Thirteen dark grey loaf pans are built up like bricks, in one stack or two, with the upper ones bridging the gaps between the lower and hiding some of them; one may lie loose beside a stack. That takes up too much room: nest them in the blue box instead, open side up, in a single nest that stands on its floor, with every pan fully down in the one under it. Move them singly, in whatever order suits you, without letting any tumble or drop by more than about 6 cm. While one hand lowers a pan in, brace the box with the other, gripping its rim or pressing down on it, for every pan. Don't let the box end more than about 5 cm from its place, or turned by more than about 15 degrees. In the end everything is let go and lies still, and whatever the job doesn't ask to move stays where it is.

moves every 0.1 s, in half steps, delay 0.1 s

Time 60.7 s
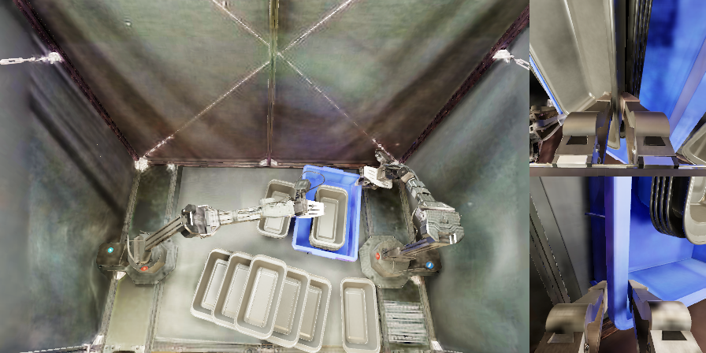C563 R601789382452586515415450516018 L555784351556579526417553520004

L477444505501500497539
L450434514502500499529
L431426520502500499510
L405422530
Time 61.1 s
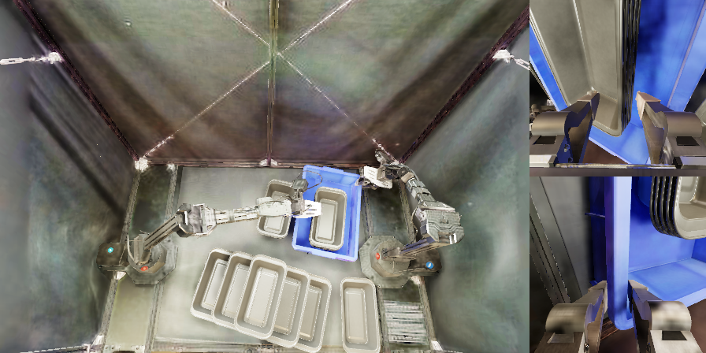C563 R601789382452586515415450516018 L549780351555580525416551520041

L387428535505498494500
L372448534505498496500
L366470527
L362494522504502499500
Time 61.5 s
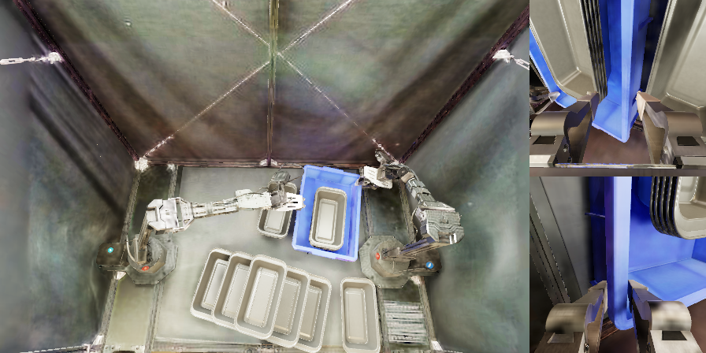C563 R601789382452586515415450516018 L528774356555579526417551520041

L360514521504506499500
L368540520
L381556521
L414570521
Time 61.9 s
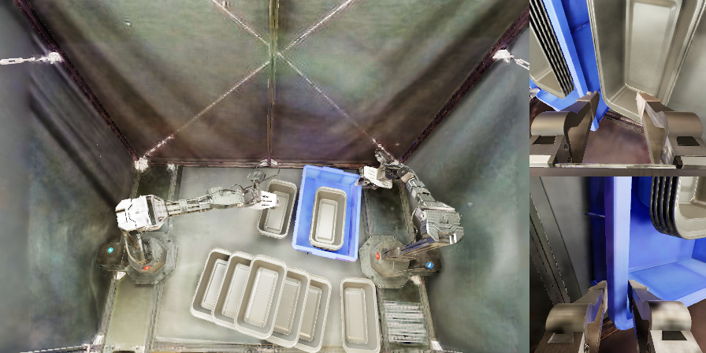C563 R601789382452586515415450516018 L506780359556579525417551524041

L441576520
L481566519
L505564517
L517556515
